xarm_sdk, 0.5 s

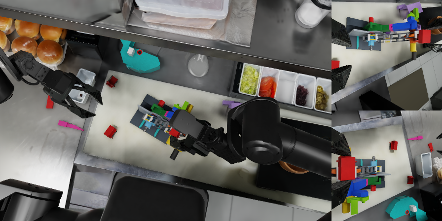R 298 -11 278, 19 48 -86, 96 -29 5, 44. L 307 252 282, -15 -62 -77, -96 28 -5, 36. Camera 153 -9 1110, 23 6 -97, 23 -97 0
right.set_servo_cartesian([298.2, -10.9, 278.4, 176.6, -31.0, 74.9])
right.set_gripper_position(393)
left.set_servo_cartesian([306.9, 252.0, 281.6, -176.6, -39.6, -108.4])
left.set_gripper_position(324)

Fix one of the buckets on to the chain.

right.set_servo_cartesian([306.0, -13.9, 279.7, 176.8, -31.5, 74.8])
right.set_gripper_position(269)
left.set_servo_cartesian([306.9, 252.1, 281.5, -176.7, -39.6, -108.4])
left.set_gripper_position(326)
